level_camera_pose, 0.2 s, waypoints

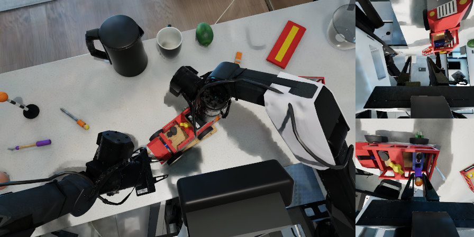R 73 664 182, -1 100 3, 78 -1 63, 17. L -39 633 39, 66 74 17, -24 -1 97, 35. Camera 816, 0 96 27, 100 0 0
R518666295499600503578499563017 L490658260566574517476499597035

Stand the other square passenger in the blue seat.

R519669296500600502578499562000 L490658260566574517476499597036
